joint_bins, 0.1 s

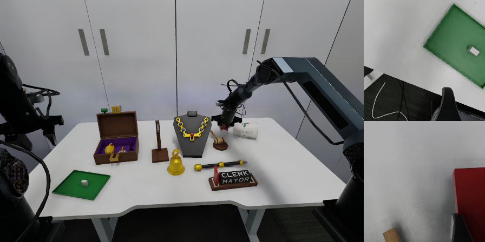R joints 10 152 -105 -37 18 54, 573 -230 55, 53 -8 -85, -17 -99 -1, 29. L joints 22 79 -32 -1 30 1, 229 402 222, 23 10 -97, 38 -92 -1, 49. Camera -175 34 505, 87 -5 -48, -6 -100 0

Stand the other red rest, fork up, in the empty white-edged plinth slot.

122 119 126 153 136 116 0 128 128 128 128 128 128 127
